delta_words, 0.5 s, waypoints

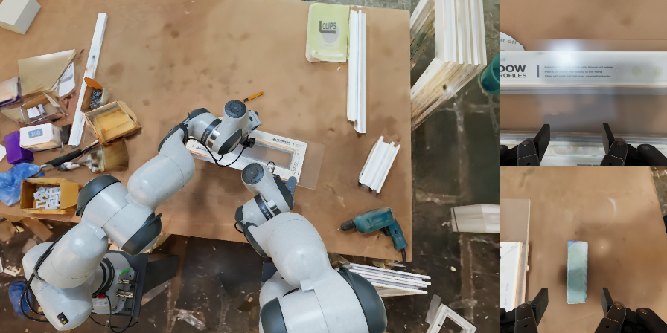R 110 1154 154, 29 96 -7, -27 1 -96, 66. L -44 1197 388, 0 100 -1, 96 0 -27, 64. Camera 1253, 1 97 24, 100 -1 0

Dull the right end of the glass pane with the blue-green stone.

R right 10 down 50 near 1 ccw 1 tipleft 1 open 1 L right 2 down 2 tipaway 1 tipleft 1 open 1
